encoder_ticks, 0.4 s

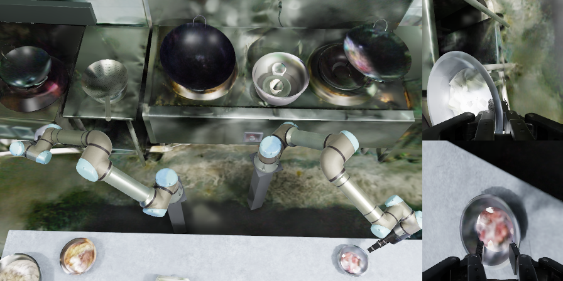R joints -65 -42 58 -95 -126 19, -681 -606 115, -10 58 -81, 15 -79 -59, 36. L joints 142 -45 67 -121 -120 -10, 480 933 98, 45 -21 -87, -76 42 -50, 10. Camera -858 336 2160, 45 -15 -88, -32 -95 0
1312,1566,2711,969,620,2268,36,3669,1541,2816,676,682,1929,10

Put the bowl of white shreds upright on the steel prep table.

1312,1566,2711,969,620,2268,36,3854,1487,2859,781,714,2111,0
